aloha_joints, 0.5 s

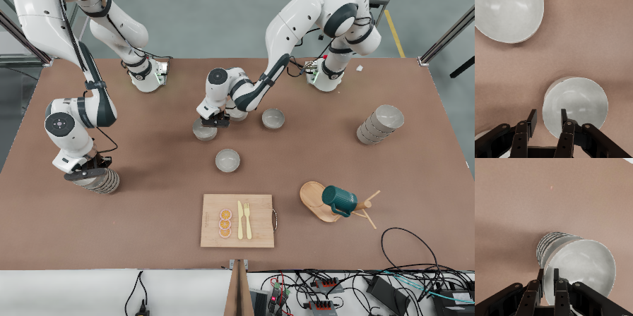R joints -15 13 14 -118 -24 133 -1, 600 -583 188, 7 -26 -96, 28 -92 27, 17. L joints -58 38 -5 -94 0 138 -62, 332 -114 92, 0 -15 -99, 2 -99 15, 41. Camera 875 6 1047, -35 0 -94, 0 100 0
[-1.011, 0.658, -0.087, -1.637, -0.003, 2.412, -1.088, 0.46, -0.259, 0.219, 0.249, -2.054, -0.423, 2.314, -0.017, 0.19]

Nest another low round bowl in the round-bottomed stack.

[-1.026, 0.722, -0.085, -1.645, 0.001, 2.484, -1.100, 0.46, -0.260, 0.262, 0.247, -2.028, -0.425, 2.312, -0.024, 0.00]
